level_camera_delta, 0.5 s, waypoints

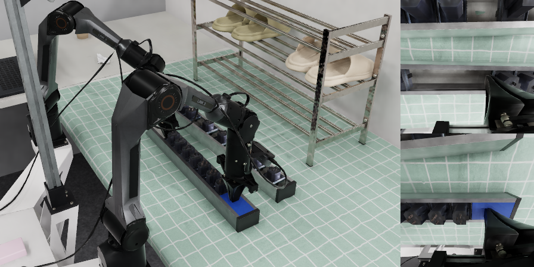R 87 722 836, -2 100 -2, 52 -1 -85, 0. L -91 732 1122, 15 99 5, 53 -3 -85, 0. Camera 777, 0 54 84, 100 0 0

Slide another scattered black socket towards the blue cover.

R484522488494499508500 L492488513498500497500
